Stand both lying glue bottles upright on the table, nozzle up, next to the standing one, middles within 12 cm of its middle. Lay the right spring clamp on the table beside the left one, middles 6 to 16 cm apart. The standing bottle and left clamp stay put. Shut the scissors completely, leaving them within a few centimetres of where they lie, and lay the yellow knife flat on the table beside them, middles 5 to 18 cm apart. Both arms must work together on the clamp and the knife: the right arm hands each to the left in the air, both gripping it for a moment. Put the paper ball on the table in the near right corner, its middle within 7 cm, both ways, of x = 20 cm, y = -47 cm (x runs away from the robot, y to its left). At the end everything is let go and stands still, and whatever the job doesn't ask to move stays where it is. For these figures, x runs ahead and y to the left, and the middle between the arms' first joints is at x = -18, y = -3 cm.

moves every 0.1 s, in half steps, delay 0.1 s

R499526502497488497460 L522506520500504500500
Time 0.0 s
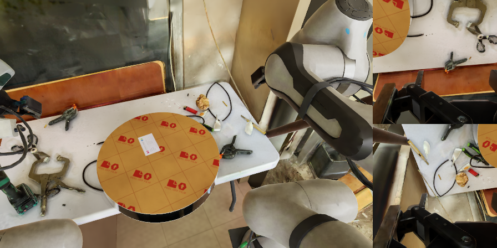C547 R567619397491588547401497487088e578578247 L389623364493589545402501481088e430579221

R501554504494476492460 L543510540500506500500
R501554504494476492460 L545510541500506500500
R497560510494472492473 L562512556501508498500
R497560512494470490488 L570514564501508496500
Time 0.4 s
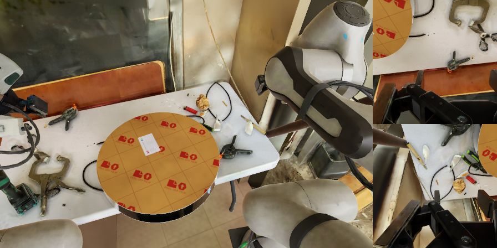C547 R567625396489589544402499479052e579578248 L392624367492589545401500484088e429577223

R496564514494468490500 L579512570503510497500
R496568514492466490500 L583512576501514496500
R498570514493466488500 L585510578501516496500
R498570514493466488500 L585508578501516496500
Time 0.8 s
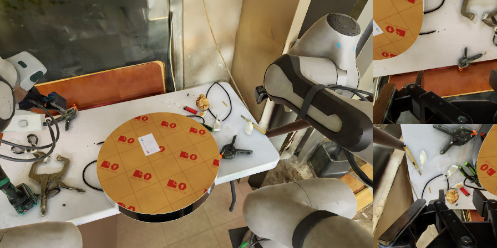C547 R567635397487591539407502464044e582575252 L402627376495589546401499490088e425572228

R498570514493466488500 L584506580501520496500
R498570514493464488500 L584506580499522496500
R499570512493464488500 L584506580500524494500
R499572512493464488500 L584506580499530496500
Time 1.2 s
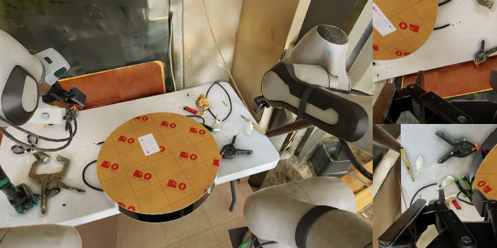C547 R567645398486594532414505449044e585570258 L413630385499589546400499500088e421565237

R498574514493464488500 L584508580501536496500
R498572514492466490500 L579508577501536496500
R498576514493464488500 L579508577501538496500
R500582515491460487500 L577506578501542496500
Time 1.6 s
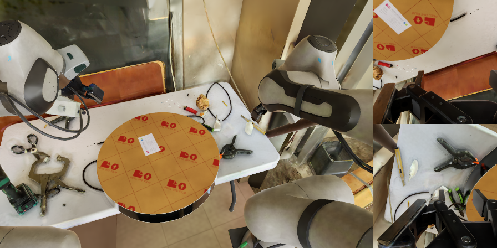C547 R567656399485595526424506435044e588566266 L424632395506589545401499516088e417559248

R501570513493466488500 L565502567501536496500
R501578513491464487500 L566504569501540496500
R500584515491460485500 L568504572501542496500
R501566513493468488500 L555500558501534496500
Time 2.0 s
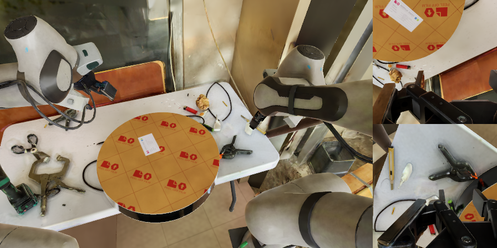C547 R567667399486597519437506422044e589561276 L434635403515589543406499534088e413555260

R502574515493464488500 L556502560501536496500
R504580518491460485500 L560502563503540497500
R506562518493468488500 L548500552503534497500
R508570519491466485500 L552502553501536496500
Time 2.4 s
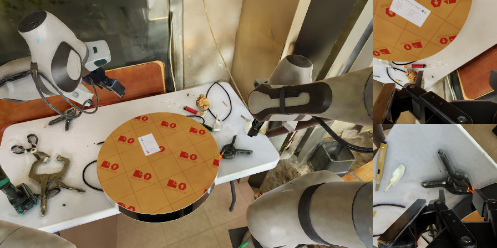C547 R567678399488598513452506412044e588557288 L441636410523589539414500551088e412553270

R507578520492462483500 L556502556501540496500
R506562518493468486500 L546498545501534496500
R506566518493468486500 L546498545501534498500
R506562518493470488500 L545498541499532498500
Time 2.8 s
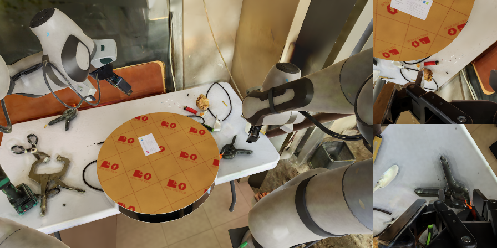C547 R567688400492599507467504406044e584554301 L448638417530589536424499565088e413552280

R504558518494470490500 L546498539499532498500
R502548517494478492500 L537496533499526498500
R500542516495482495500 L532496529499520496500
R500534515495484495500 L527494524499516496500
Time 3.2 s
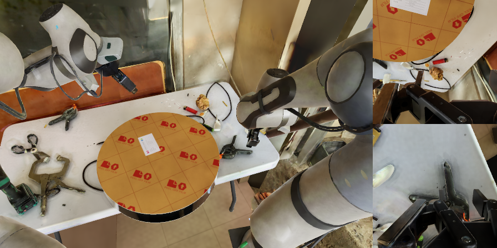C547 R568696401496600503481503402044e579553312 L453639421533589531434499575088e415552287

R498530514497486495500 L522492518499514496500
R499526512497488497500 L521492516499514496500
R497524512499490498500 L519490513501512496500
R497524510498490499500 L519492513501512496500
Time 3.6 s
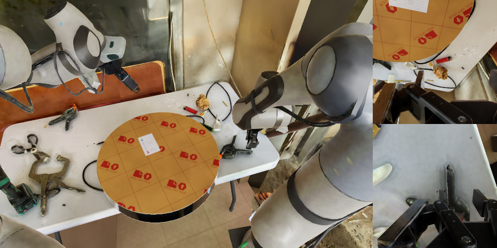C547 R568700402499600501488501401044e575553318 L455640423535589529438499579088e416553290

R497522510499490498500 L519492513499512496500
R497520510499490498500 L519492513499510496500
R497514510498494499500 L515492512499508496500
R497510510 L512492509499506496500
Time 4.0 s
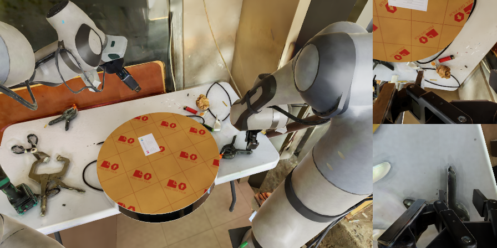C547 R568703402501600500493500400044e572554322 L456640424536589528441499581088e417553292

R497506510 L511492507499504496500
R498502508 L511490505
R497502505 L512490503
R495502505 L509492504
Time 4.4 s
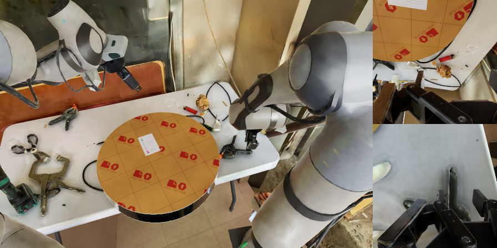C547 R568704403501600499494499400044e570554324 L457639425537589527442499582088e417553293

R497502505 L505496503
R497502503
hold
hold
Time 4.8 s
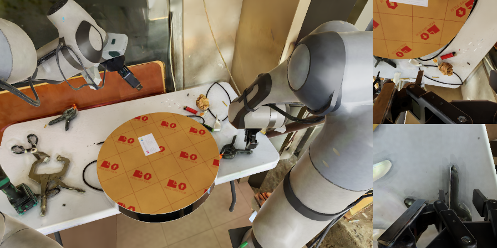C547 R568704403500600499494499400044e570554324 L457639425538588527443500582088e417553293

hold
hold
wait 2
R495520497
R489542495
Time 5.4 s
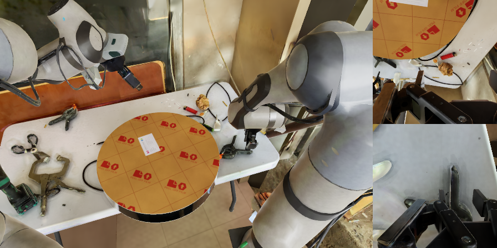C547 R568704403500600500494500400044e569554325 L457639426538588527443500582088e417553294

R489562493
R496574491
R501568490498496493500
R504556493498496493500
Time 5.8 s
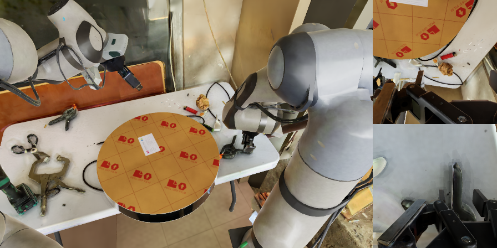C547 R566711403498600501493501400044e563556331 L457639426538588527443500582088e417553294

R504536499
R503520503
R503506503
hold
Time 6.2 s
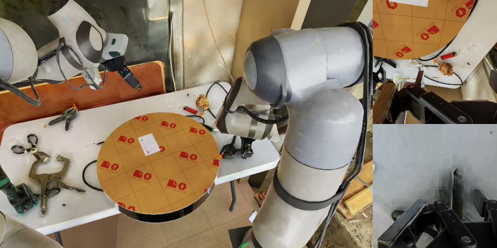C547 R566717402501600500495500400044e556559337 L457639426538588527443500582088e417553294

hold
R496498499
R496498499
R496498499
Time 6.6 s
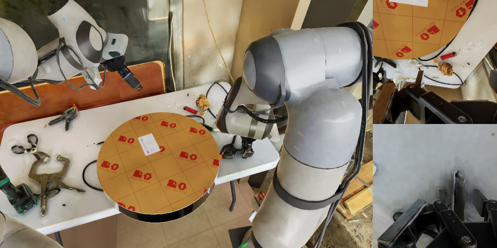C547 R567717403501600500495500400044e556560338 L457639426538588527443500582088e417553294

R496496499499500502460
R496496499500500500460
R496496499500500500460
R497496497500500500472
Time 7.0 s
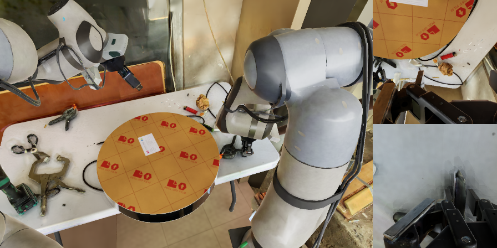C547 R567717403501600500495500400022e556560338 L457639426538588527443500582088e417553294

R497496497500500500484
R497496497500500500484
R497496497500500500484
R497496497
R497496497
R497496497
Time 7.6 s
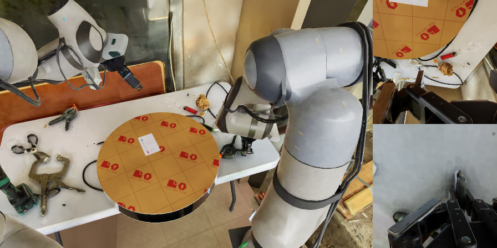C547 R567717403501600500495500400016e556560338 L457639426538588527443500582088e417553294

R499498496
R507466498
R516436500
R502398515
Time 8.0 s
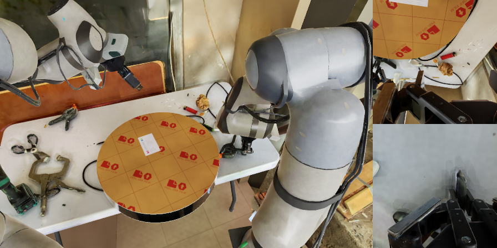C547 R568716403503600500496500400016e558559336 L457639426538588527443500582088e417553294

R480370530502502509490
R453358545501502511490
R440354561502500509490
R438360570
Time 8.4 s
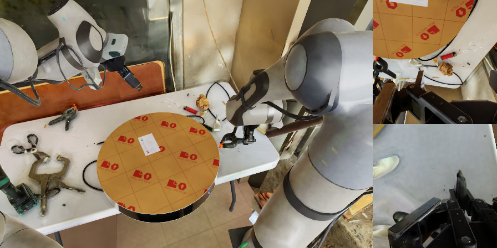C547 R565699407501600500495500400016e570554323 L457639426538588527443500582088e417553294

R436368576
R426380576
R418390576499498496490
R413412564497496495490
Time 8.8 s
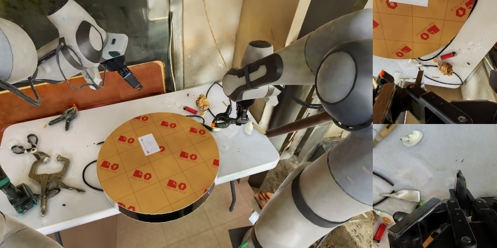C547 R555679416498600501496501400016e577553315 L457639426538588527443500582088e417553293

R411430555
R411446547
R433470536
R427480534
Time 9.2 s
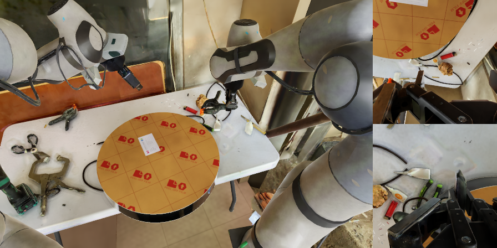C547 R544667422500600502498502400016e575553316 L457639426538588527443500582088e417553293

R419486534
R403484537494500498490
R417490534
R411494532
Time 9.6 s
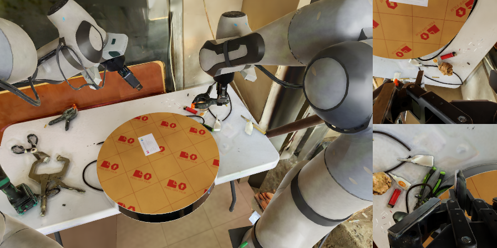C547 R535662425500600502499502400016e571553318 L457639426538588527443500582088e417553293

R405498531
R395496530494500498490
R410500526
R405504524
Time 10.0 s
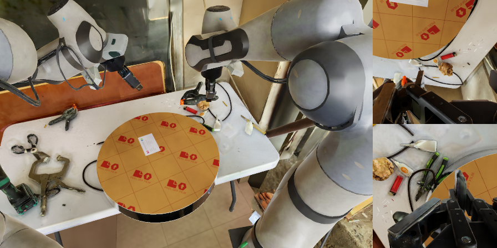C547 R524659427500600502499502400016e566554321 L457639425538588527443500582088e417553293

R400506525494498500490
R390506525
R408508521
R401508521
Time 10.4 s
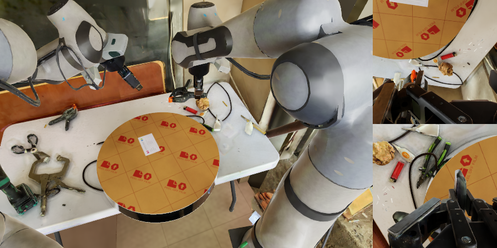C547 R513658429500600502500502400016e560554324 L457639425538588527443500582088e417553293

R397510522
R385508521494498500490
R402510520494498500490
R401504515494498500490
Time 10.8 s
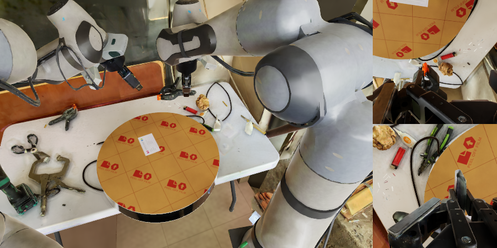C547 R502656430500600503501503400016e555556326 L457639425538588527443500582088e417553293

R406498512494500500490
R407492508494500500490
R412492506493500502490
R426500505493498502490
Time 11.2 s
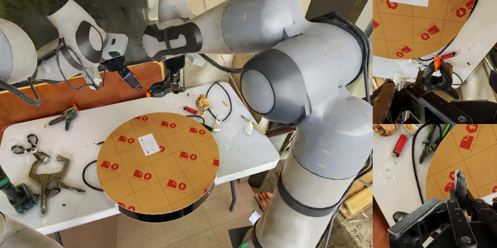C547 R492652431501600503502503400016e550557328 L457639425538588527443500582088e417553293

R430488498493498502490
R432472490491500502490
R440478490491500502490
R450492495493500502490
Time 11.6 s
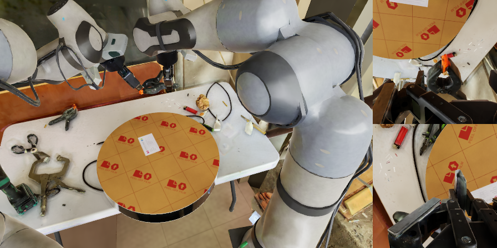C547 R486647430501600503502503400016e548558329 L457639425538588527443500582088e417553293

R459510498493500502490
R468520498493500502490
R469524498491500502490
R469524498491498502490
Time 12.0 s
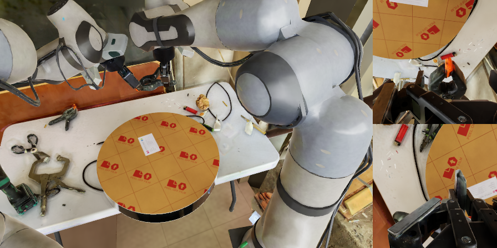C547 R484644430501600503502503400016e548558329 L457639425538588527443500582088e417553293

R471522501494498500490
R478516506
R488510507
R498502506
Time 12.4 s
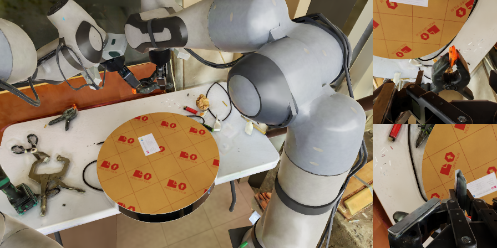C547 R480647429501600500501500400016e545559330 L457639425538588527443500582088e417553293

R505496503
R506492500
R505492497
R503496495
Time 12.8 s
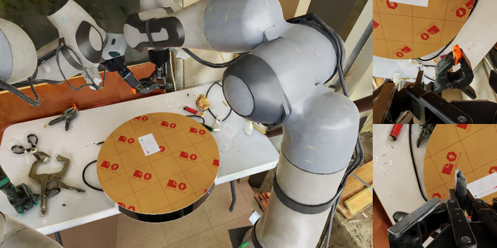C547 R480648431501600500502500400016e544560331 L457639425538588527443500582088e417553293

R502498492
R502498492
R502498492
R504498493
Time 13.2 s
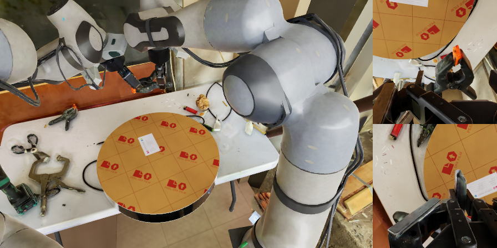C547 R480647431501600500502500400016e544560331 L457639425538588527443500582088e417553293

R504498493
R504500493
R503502495
R503502497
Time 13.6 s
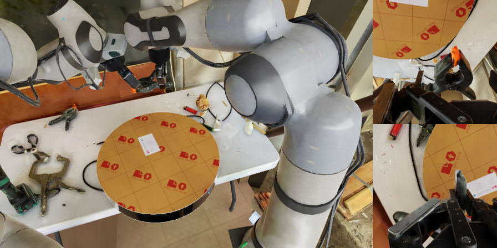C547 R480647430500600500502500400016e544560331 L457639425538588527443500582088e417553293

hold
hold
R499502504
R497500503
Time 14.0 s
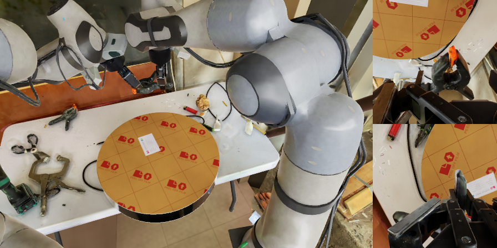C547 R481647429500600499502499400016e545559331 L457639425538588527443500582088e417553293

R499500504
R499500504
R498500506
R499500504
R499500504
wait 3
L514510510
L525520517
L533526523501502498500
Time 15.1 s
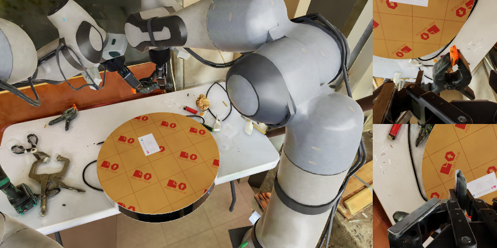C547 R481647430500600500502500400016e545559331 L458639425538588527443500582088e417553294

L535530526
L530534527
L524530527
L520526526
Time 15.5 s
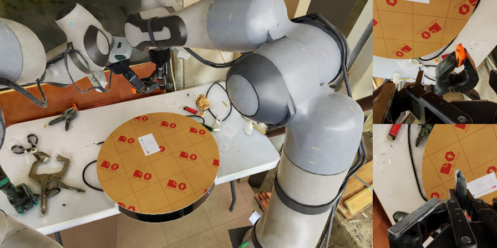C547 R481647430500600500502500400016e545559331 L461642426538588527443500582088e419554296

L519522524
L517514523
L519514522
L519516522
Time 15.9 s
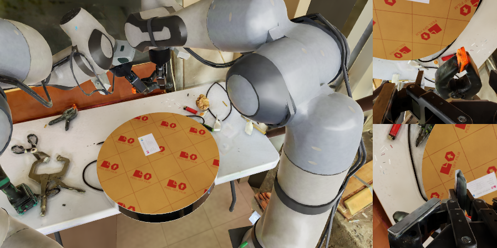C547 R481647430500600500502500400016e545559331 L462645427538589527442500582088e420554298

L519514522
L517512521
L515512521
L515508521
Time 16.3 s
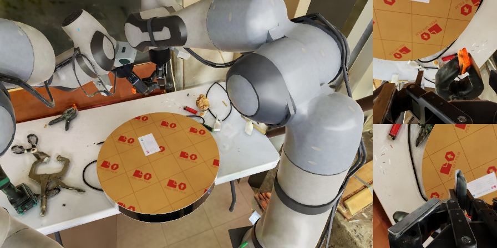C547 R481647430500600500502500400016e545559331 L463647428538589527442500581088e420554298

L515506521
L515504521502504499460
L513504520502504499460
L514504518502504499460
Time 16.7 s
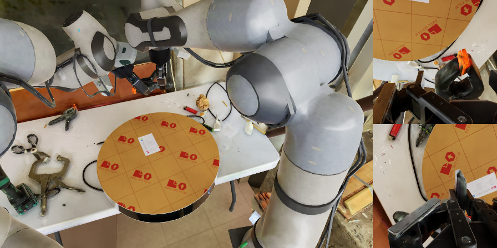C547 R481647430500600500503500400016e545559331 L463647428538588527442500582080e421554299

L512504518500504500460
R496500501 L514504510498504499460
R494498498 L512504509498504499460
R493498496 L511502507498504499460
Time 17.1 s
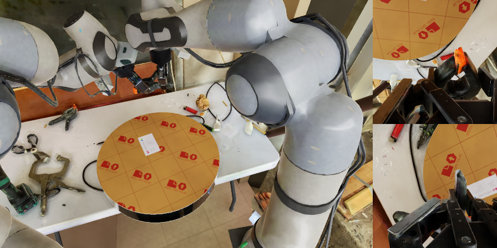C547 R482647431501600500502500400016e545559331 L463647429538588527443500582062e421555300

R491496494 L509502504
R487496493 L506500502
R487496493 L506500502
R487496493 L506500500
